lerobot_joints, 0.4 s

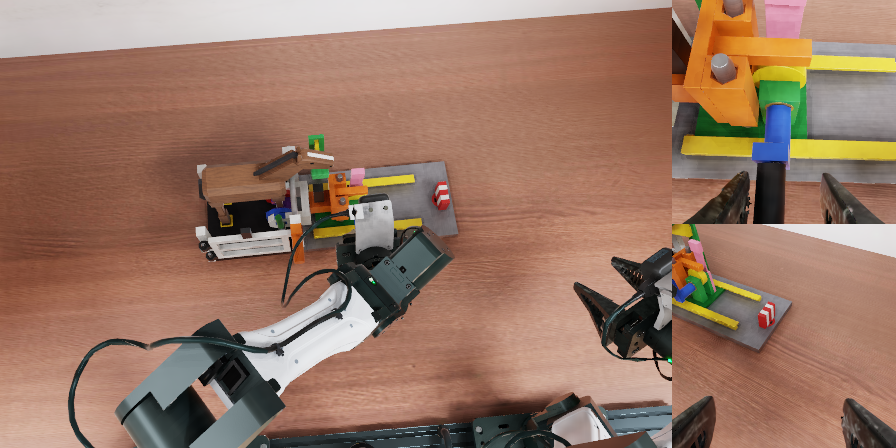R joints -66 61 44 -78 -64 -96, 192 -302 218, 79 42 -45, 47 -88 0, 60. L joints -55 102 58 -15 -37 -47, 313 -17 97, 71 1 -70, 4 -100 2, 31. Camera 49 61 910, 33 -4 -94, -8 -100 1
{"right_j1.pos": -65.7, "right_j2.pos": 61.3, "right_j3.pos": 43.6, "right_j4.pos": -78.2, "right_j5.pos": -63.9, "right_j6.pos": -96.3, "right_grip.pos": 62, "left_j1.pos": -54.8, "left_j2.pos": 102.3, "left_j3.pos": 57.8, "left_j4.pos": -15.3, "left_j5.pos": -36.6, "left_j6.pos": -47.3, "left_grip.pos": 32}

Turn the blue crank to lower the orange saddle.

{"right_j1.pos": -65.7, "right_j2.pos": 61.3, "right_j3.pos": 43.6, "right_j4.pos": -78.2, "right_j5.pos": -63.9, "right_j6.pos": -96.3, "right_grip.pos": 62, "left_j1.pos": -54.2, "left_j2.pos": 103.0, "left_j3.pos": 56.8, "left_j4.pos": -14.5, "left_j5.pos": -36.5, "left_j6.pos": -45.8, "left_grip.pos": 32}
